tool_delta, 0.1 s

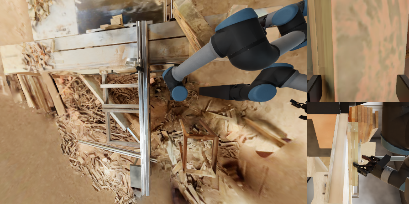R 969 907 -87, -83 0 56, 0 -100 0, 85. L 498 895 451, -60 79 12, -78 -61 15, 70. Camera 955, -18 97 -13, 98 18 0

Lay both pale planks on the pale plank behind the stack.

R500500500500500500501 L501510445508500500501
